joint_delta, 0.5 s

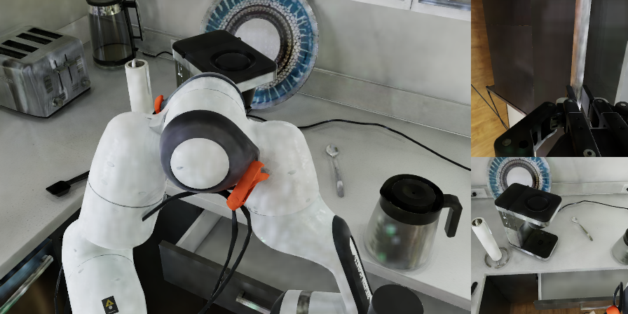R joints -69 20 -27 -150 106 129 -72, 428 62 -71, 37 62 -70, 36 60 72, 14. Camera 193 -501 909, 4 78 -63, 100 -5 0

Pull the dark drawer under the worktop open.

R499459482477460520517520
